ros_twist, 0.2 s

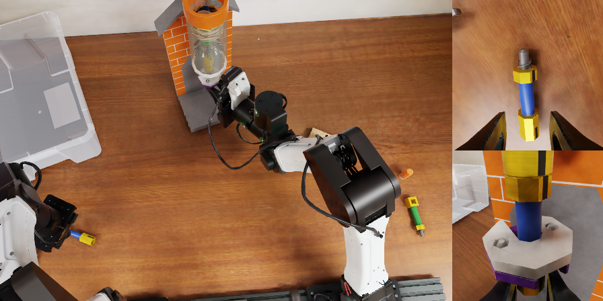R 490 22 130, 75 65 -11, 65 -76 0, 20. L 190 369 57, 1 0 -100, 89 -46 0, 32. Camera 23 29 893, 37 -3 -93, -8 -100 0

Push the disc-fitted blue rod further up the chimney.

right_twist: {linear: {x: -0.001, y: -0.005, z: 0.034}, angular: {x: 0.02, y: 0.04, z: -0.02}}
right_gripper: {position: 0.009}
left_twist: {linear: {x: 0.000, y: 0.000, z: 0.000}, angular: {x: 0.00, y: 0.00, z: 0.00}}
left_gripper: {position: 0.031}
